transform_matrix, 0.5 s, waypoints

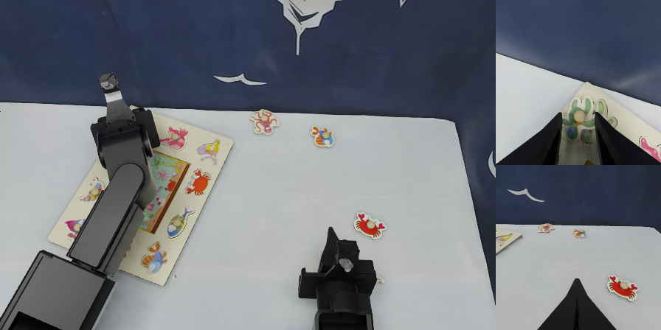R 335 -141 78, 97 0 -26, 0 -100 0, 0. L 556 217 40, 72 25 -65, 33 -94 0, 34. Camera 96 -21 747, 47 1 -88, 3 -100 0
right matrix: 0.257 -0.004 0.966 0.335 0.002 -1.000 -0.004 -0.141 0.966 0.003 -0.257 0.078; gripper: 0.000
left matrix: 0.610 0.332 0.719 0.556 0.213 -0.943 0.255 0.217 0.763 -0.002 -0.646 0.040; gripper: 0.034

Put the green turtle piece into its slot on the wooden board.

right matrix: 0.258 -0.003 0.966 0.335 0.002 -1.000 -0.004 -0.141 0.966 0.003 -0.257 0.078
left matrix: 0.607 0.336 0.720 0.566 0.219 -0.942 0.255 0.218 0.764 0.002 -0.645 0.031; gripper: 0.035
